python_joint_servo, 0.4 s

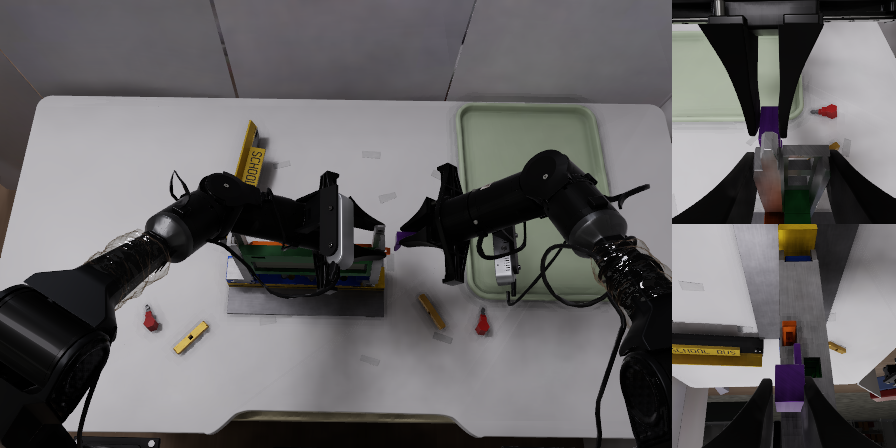R joints 12 99 -67 45 61 80, 314 -106 181, 0 63 -77, -100 1 1, 14. L joints -29 109 -68 -80 50 116, 301 -53 197, 0 -87 -49, -100 0 0, 36. Camera 32 2 929, 37 0 -93, 2 -100 1
right.servo_j([0.203, 1.736, -1.170, 0.780, 1.063, 1.388])
right.gripper.move(0.014)
left.servo_j([-0.507, 1.899, -1.182, -1.388, 0.878, 2.019])
left.gripper.move(0.036)

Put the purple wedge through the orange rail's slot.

right.servo_j([0.213, 1.733, -1.181, 0.769, 1.046, 1.394])
right.gripper.move(0.000)
left.servo_j([-0.506, 1.901, -1.183, -1.388, 0.881, 2.019])
left.gripper.move(0.000)
